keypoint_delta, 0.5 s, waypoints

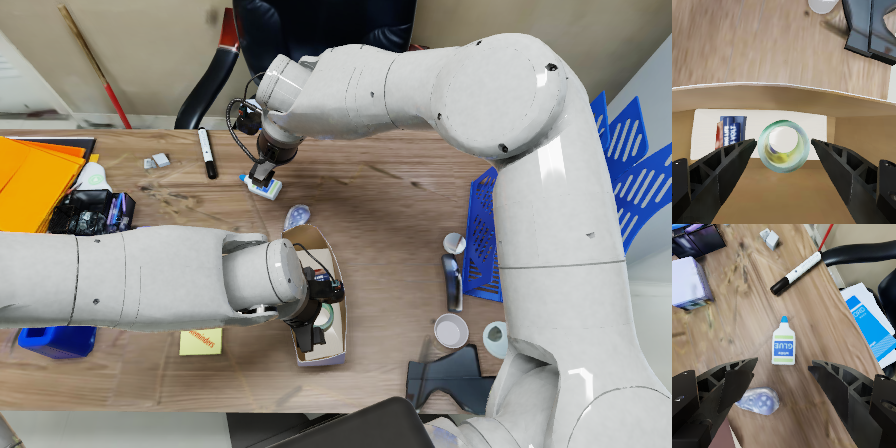R -131 675 442, -32 94 13, 40 1 92, 67. L -34 716 160, 25 97 4, 17 -1 -99, 65. Camera 770, 0 90 43, 100 0 0

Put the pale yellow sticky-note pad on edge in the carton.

R500500500498500496501500504 L500462501501501496499501504
